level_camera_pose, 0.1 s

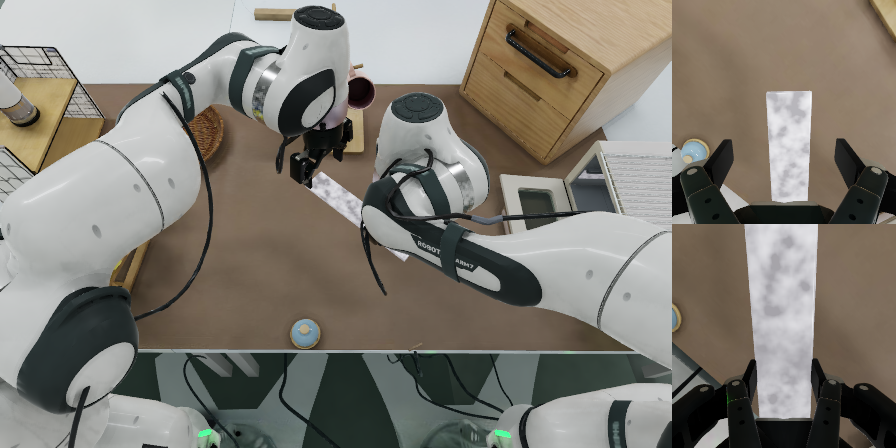R 109 773 409, -2 100 -2, 67 3 74, 52. L -20 716 515, 0 100 -2, 67 2 74, 88. Camera 949, 1 88 48, 100 -1 0
R527693352498600498567503574052 L495679379500600498567502574088

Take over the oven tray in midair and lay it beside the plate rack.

R526693356500600500567500575012 L497681381500600500566500575088
